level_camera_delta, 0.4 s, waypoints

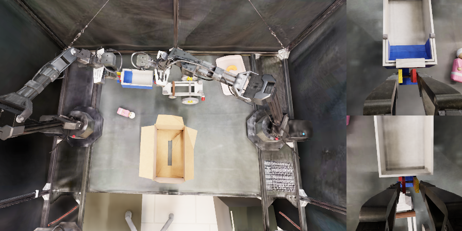R -85 847 369, -38 92 2, 6 1 100, 24. L -264 842 376, 57 82 -4, -3 -2 -100, 24. Camera 987, -1 98 21, 100 1 0

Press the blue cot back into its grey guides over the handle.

R663495483498496499495 L664489480502496499494
